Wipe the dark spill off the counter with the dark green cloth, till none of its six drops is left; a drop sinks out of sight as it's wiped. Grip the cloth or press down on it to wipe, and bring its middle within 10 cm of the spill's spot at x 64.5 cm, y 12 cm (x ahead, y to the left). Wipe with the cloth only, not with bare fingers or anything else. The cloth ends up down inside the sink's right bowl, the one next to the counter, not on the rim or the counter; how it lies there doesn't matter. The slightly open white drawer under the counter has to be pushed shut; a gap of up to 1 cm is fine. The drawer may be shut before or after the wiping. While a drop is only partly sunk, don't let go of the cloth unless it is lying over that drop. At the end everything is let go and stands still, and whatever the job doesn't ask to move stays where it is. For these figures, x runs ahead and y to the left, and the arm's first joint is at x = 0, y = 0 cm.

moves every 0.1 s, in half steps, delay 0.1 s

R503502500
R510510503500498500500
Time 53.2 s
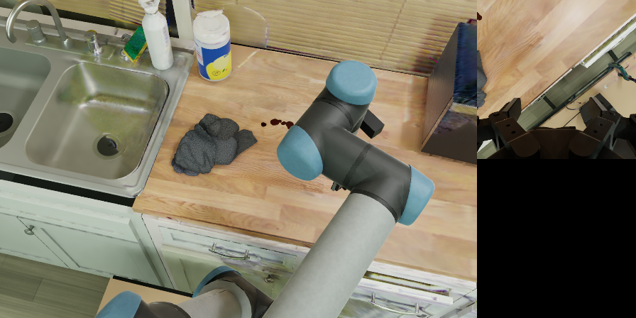C559 R542715371499600501560501420085

R525522507502496501500
R539538508502492504500
R552550508502490504500
R562562506503488505500
R573572505505488504500
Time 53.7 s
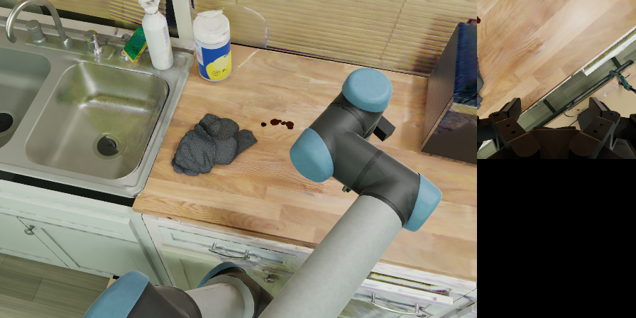C559 R550722373498600503564504423085

R581582498506486505500
R586590492506484505500
R591596483507482503500
R592600474510480503500
R591604463510480503500
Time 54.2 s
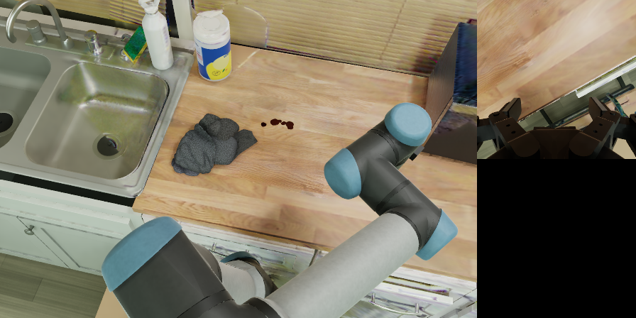C559 R569740372495600508573509432085

R586606454512478502500
R582606445511480499500
R574604436512478497500
R566602430512480497500
R554598426512478494500
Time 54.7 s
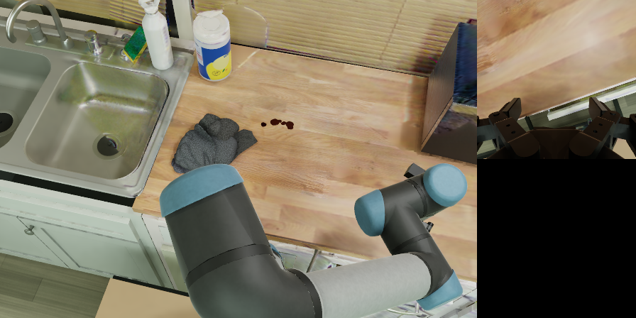C559 R589763361494598517583514446085

R544594425513480493500
R534586425512480492500
R526580426512482492500
R518572430512482489500
R509566435510482488500
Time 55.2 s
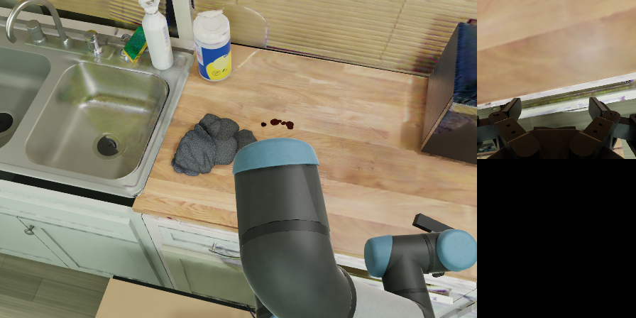C559 R599782344498597525591512461085

R502556440509484489500
R497548446506486489500
R493540454506488489500
R492534463506488489500
R491528470505490491500
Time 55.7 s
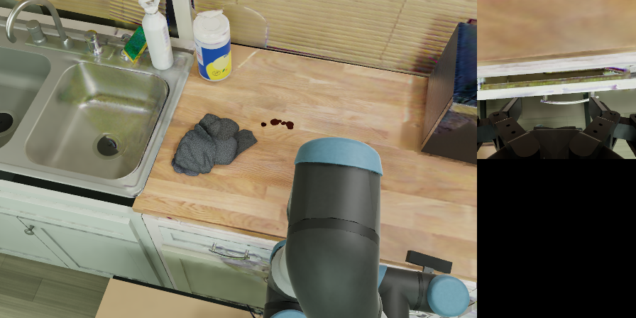C559 R601793331504595531596504473085

R492522475503492493500
R491516482502494494500
R492510491
R494506498
R494502501
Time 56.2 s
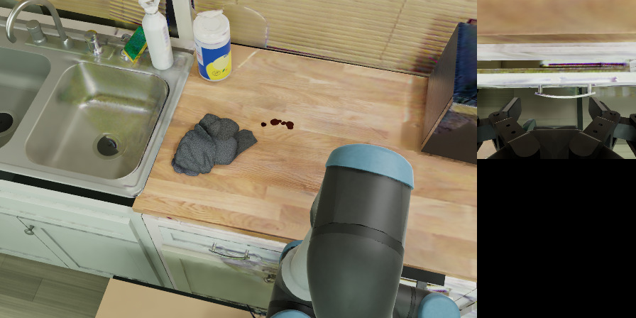C559 R600796327508594533598499478085

R494502501
R496502502
R496502502
hold
hold
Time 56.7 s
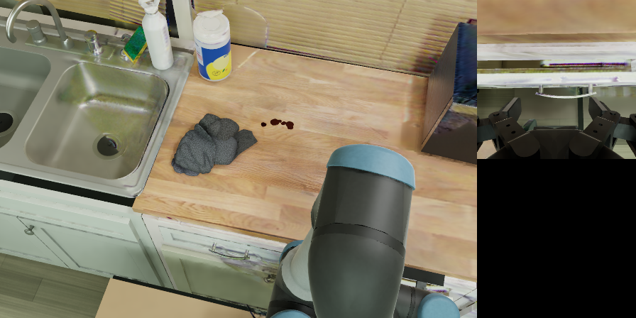C559 R600797327508594533598500478085

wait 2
R499512502
R500524503
R500526503
R499526504
R499528504
R499526504
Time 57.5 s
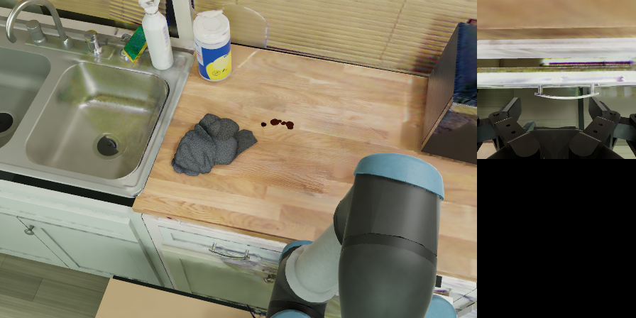C559 R600801327508594533598500478085

R499526504
R499528504
R499526504
R501526506
R501528506
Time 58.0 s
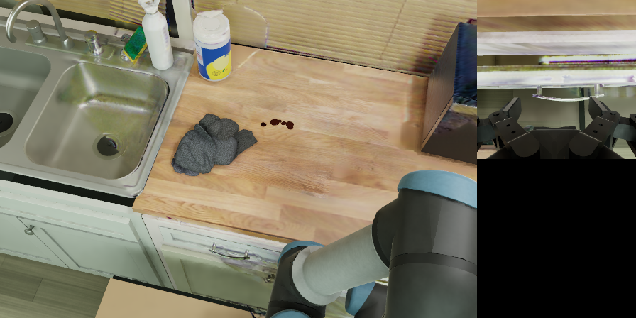C559 R600807328508594533598500478085

R501526506
R502526504
R502526507
R502526507
R505518517
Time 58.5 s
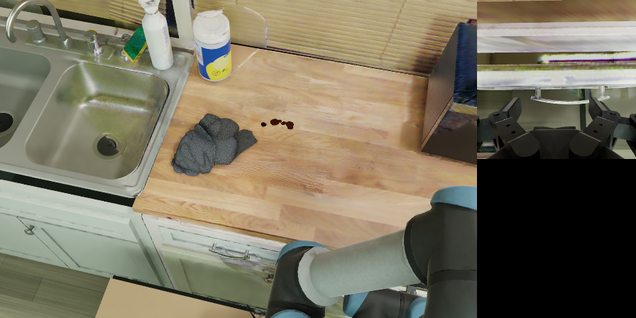C559 R600813329508594533598500478085

R507512523
R507510523
R507504523
R507502526
R507500526
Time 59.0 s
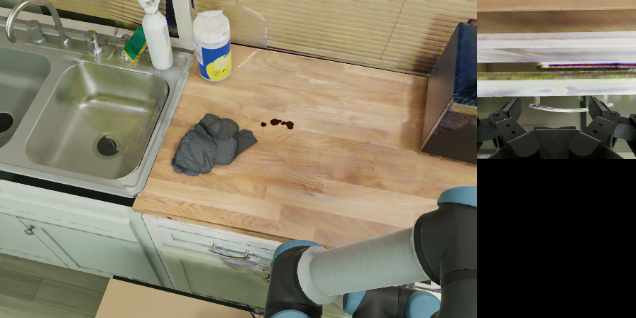C559 R601815334507594533598500478085

R505500517
R504500508
R503500505
R503500505
R503500505
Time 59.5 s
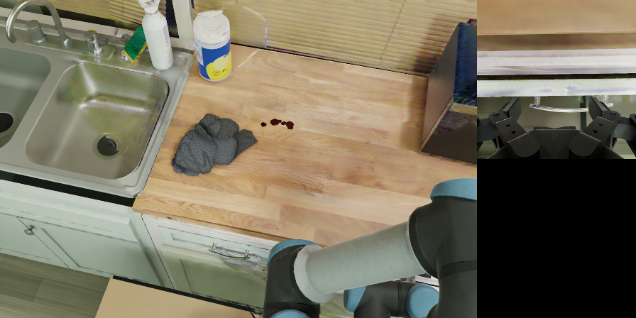C559 R602815337507594533598500478085

R502500507
R499468494
R495436481
R494396482
R492382494
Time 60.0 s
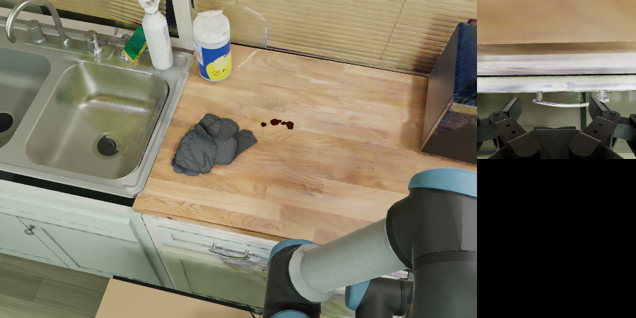C559 R601808335507594533598501478085

R492370504
R493368505
R496416505
R500462503
hold
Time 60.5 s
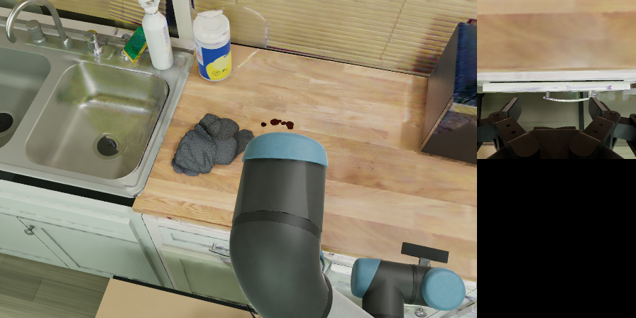C559 R599784336507594533598500478085

hold
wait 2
R502498507499502502500
R502496514499502504500
R502492522498504506500
R503490531499504507500
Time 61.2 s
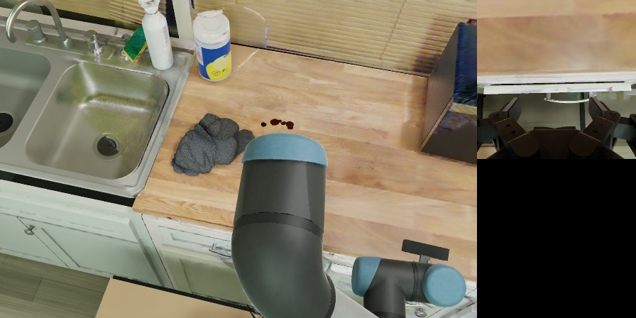C559 R599783337506594533597501477085

R502490540498506509500
R498490550496508512500
R495488557494508513500
R493486566494510513500
R490484574494510513500
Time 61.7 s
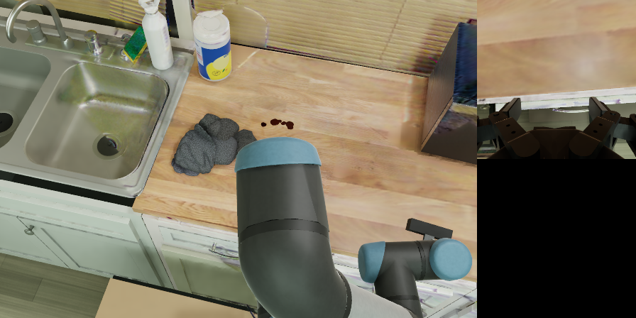C559 R599781348501595530596508472085

R485484583492512514500
R479482591490512512500
R472482598489514514500
R463480604488514511500
R455480610487514513500
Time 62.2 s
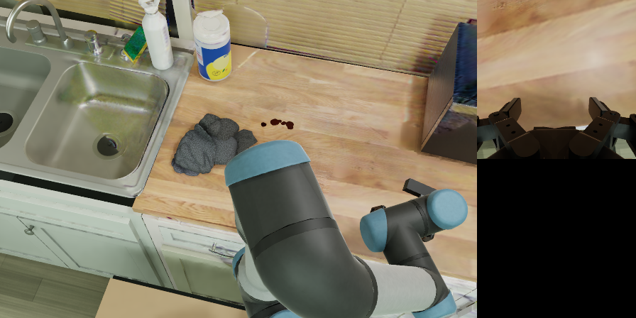C559 R594776368494597524591516462085

R441480615487514510500
R432480617485516509500
R419480617485516506500
R409480617486516504500
R397480615486516504500
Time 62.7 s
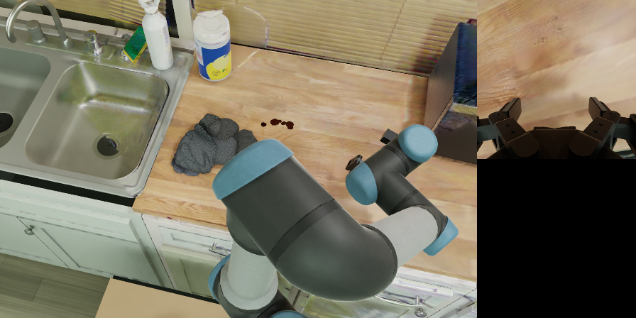C559 R579771395490598515585517449085

R387480612486518502500
R377480606487518500500
R367480599487516497500
R359482589488516498500
R354482580490516497500
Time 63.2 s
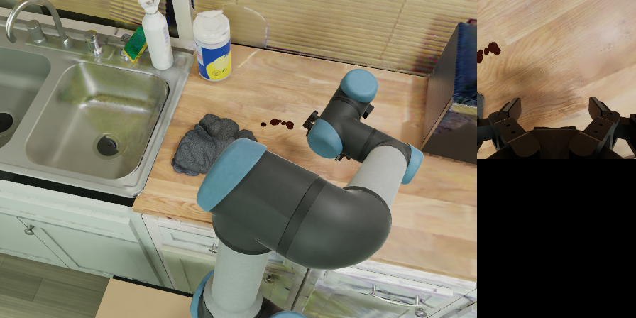C559 R552766419491599507577512437085

R351484570491516495500
R352484560492514494500
R352486550492514494500
R356488539494514495500
R364490529497512495500
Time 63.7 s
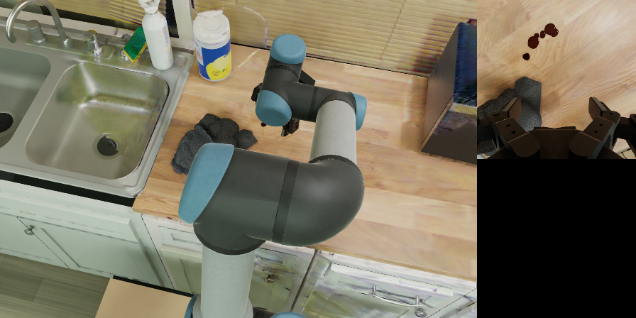C559 R518762434495600502569505428085

R373490521497510495500
R383492514497510495500
R397492510498510496500
R414496505498508496500
R431496503500506497500
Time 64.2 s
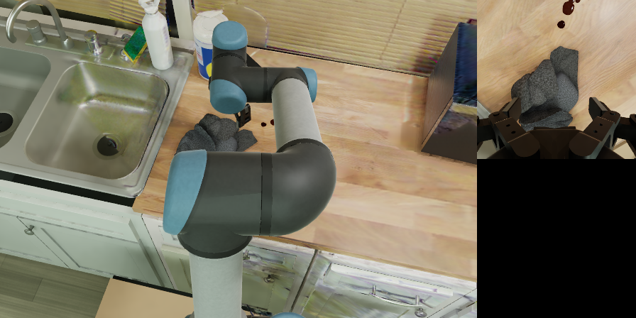C559 R491759438498600500563501422085

R449498500
R470500499
R487502500
R497504500
hold
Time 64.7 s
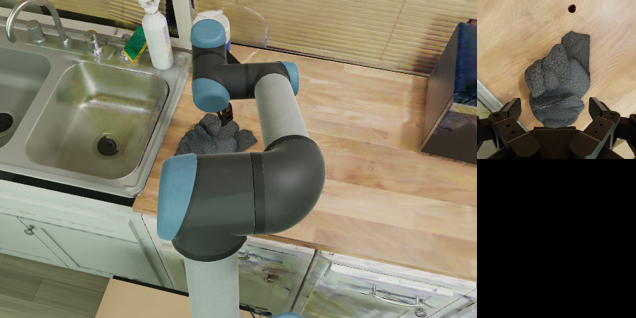C559 R482758438499600501561501421085

hold
hold
R500504500
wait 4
R501534506498502499500
R502606514498504499500
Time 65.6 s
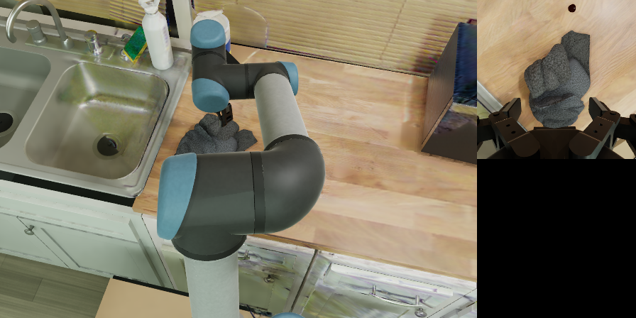C559 R482759438499600500561500421085

R503672515500506500500
R502662507500506500500
R503588500
R501524498
hold
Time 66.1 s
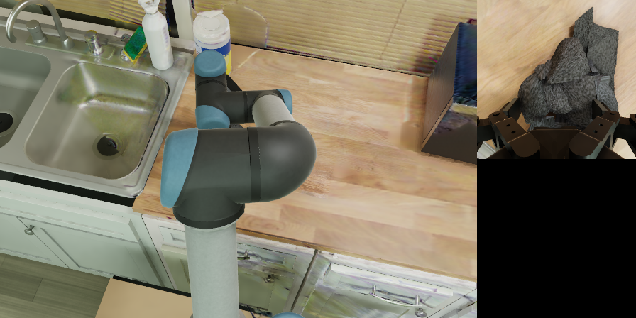C559 R482785441500600500558500419085

hold
hold
hold
hold
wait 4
R501500498500500500460
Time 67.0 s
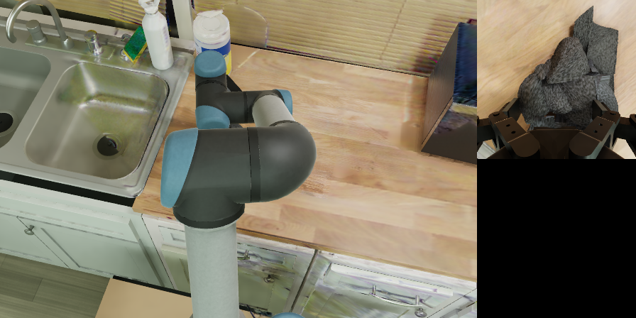C559 R482785440500600500558500419085

R500500500500500500460
R500500500500500500460
R499498502500500500460
R500498500500500500460
R500498500500500500460
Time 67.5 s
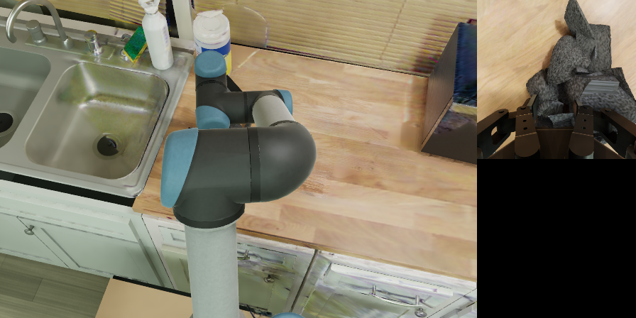C559 R482785440500600499558500419035

R500500500502500501473
R500500500500500500480
R500500500500500500480
R500498500500500500480
hold
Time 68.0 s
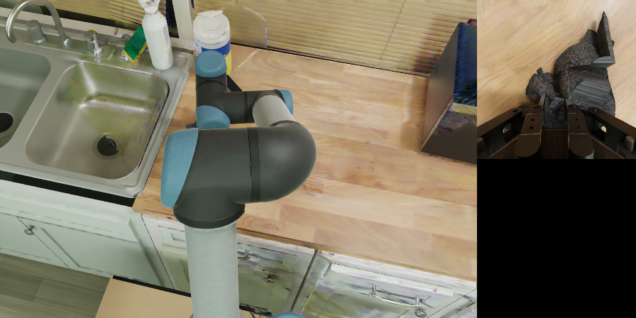C559 R482785440500600500558500419020

hold
hold
hold
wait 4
R532500515
R616500550
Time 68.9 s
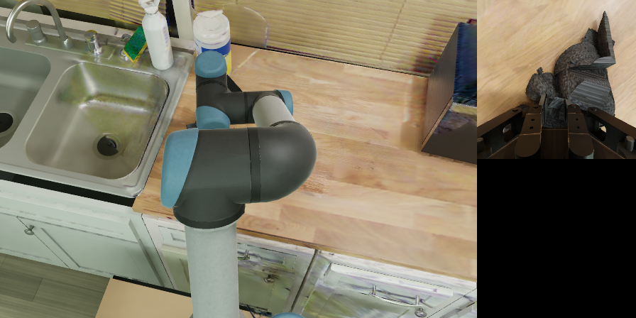C559 R483785440500600500558500419020

R730502584
R823506590
R728506552
R731508529
R723508510
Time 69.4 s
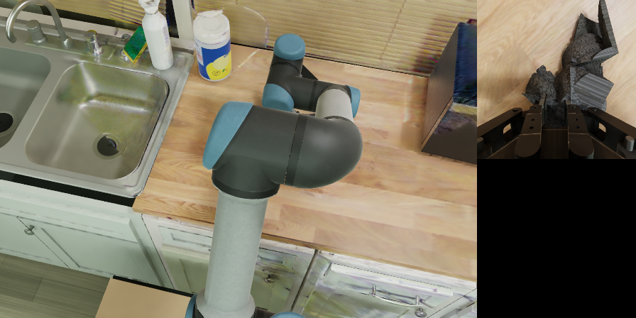C559 R531785455500600500558500419020

R734508506
R609506495
R527506498
R500506500
R500506500
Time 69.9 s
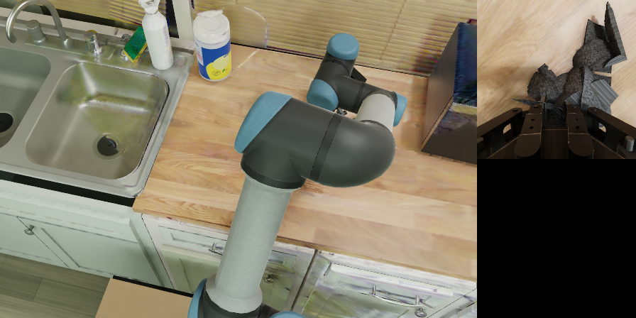C559 R562785456500600500558500419020

R500506500
R500506500
R500506500
hold
hold
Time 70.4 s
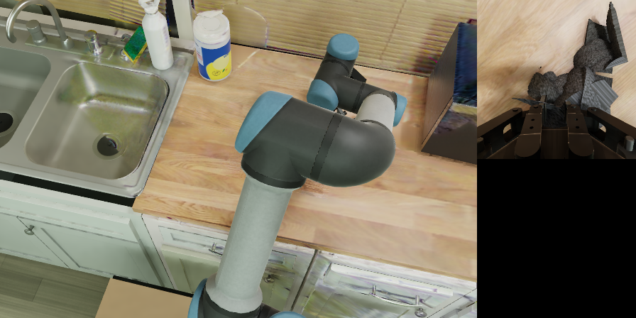C559 R562786455500600500558500419019

hold
hold
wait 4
R461498504
R366500510
R249500506
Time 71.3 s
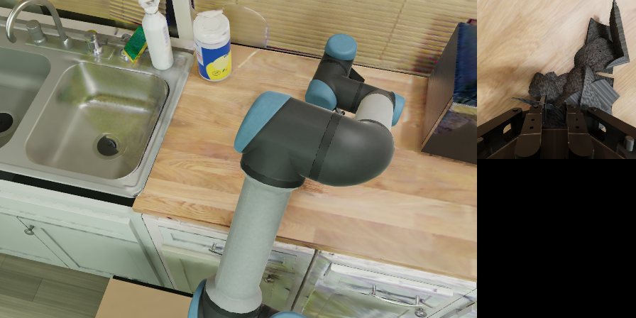C559 R557786456500600500558500419018

R180498487500500500484
R283494483500500500485
R319494470500500500485
R373494473
R395494475
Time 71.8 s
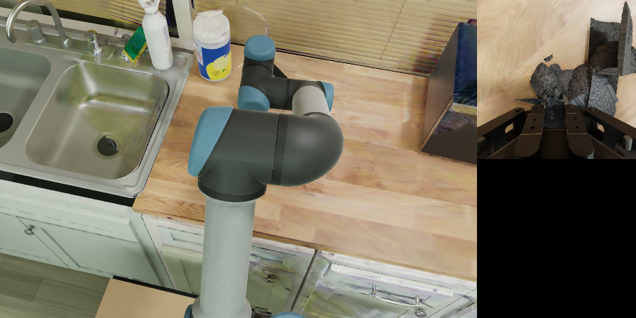C559 R506787453500600499558499419016

R473494492
R498494499
R500494500
R500494500
R500494500
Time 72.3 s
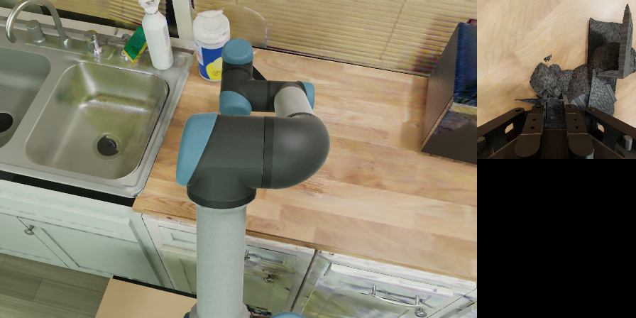C559 R498787451500600499558499419016

R500496500
hold
hold
hold
hold
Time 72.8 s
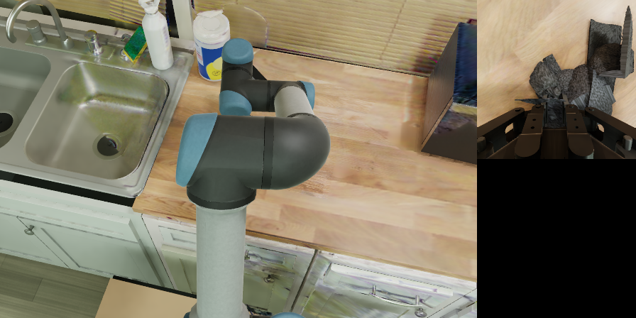C559 R498786451500600499558500419016

R481476498
R461452497
R437424496
R428414496
R421404496
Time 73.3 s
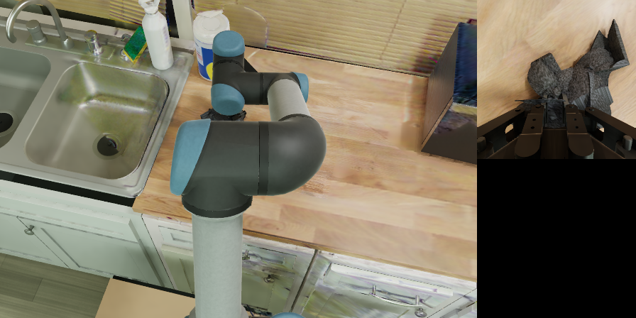C559 R491777450500600499558499419016

R421404496
R421404496
R421404496
R421404496
R420404495
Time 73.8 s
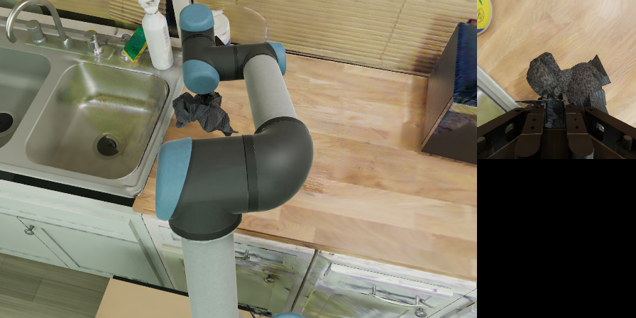C559 R474756449500600499558499419016

R420404495
R421402496
R421402496
R421404496
R448440497
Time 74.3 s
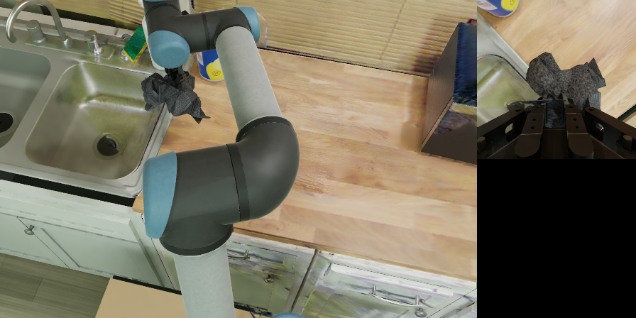C559 R456735448500600499558500419016

R476478498
R497504500
R497504500
hold
R497504500
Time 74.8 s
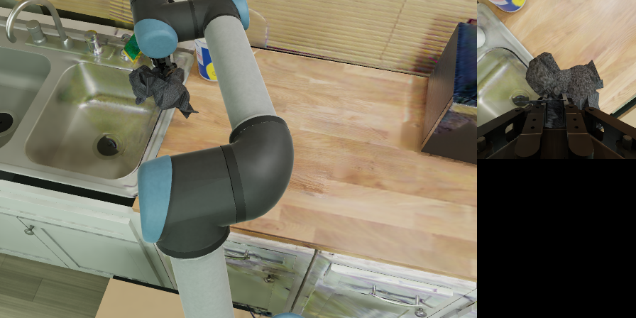C559 R452729448500600500558500419016

hold
hold
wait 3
R488516508
R452560531
R401624556
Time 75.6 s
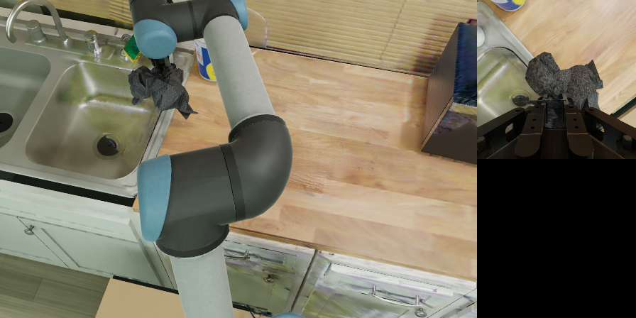C559 R450731449500600499558500419015

R354690570
R323742561
R380668535
R375684515
R368708499
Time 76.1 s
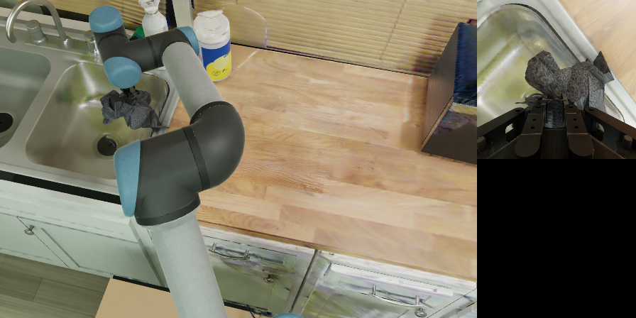C559 R420771460500600499558499419015

R383684496
R405662481
R420644475
R420646472
R464564487
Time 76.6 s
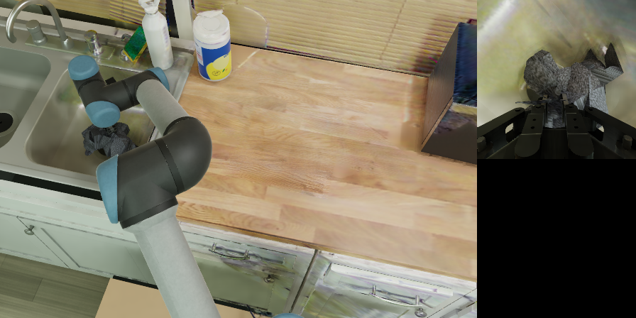C559 R396812457500600499558499419015

R491516498
hold
hold
hold
hold
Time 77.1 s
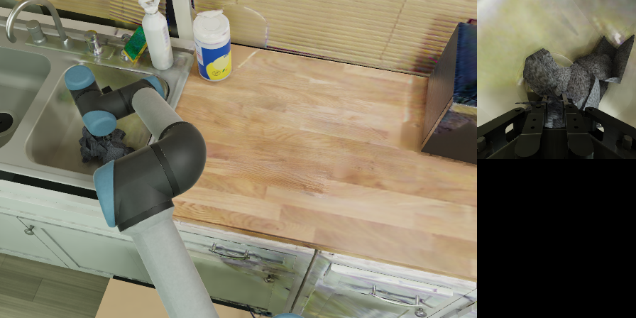C559 R393817456500600499558500419015

hold
hold
R500500500500500500540
R500498500500500500540
R500498500500500500540
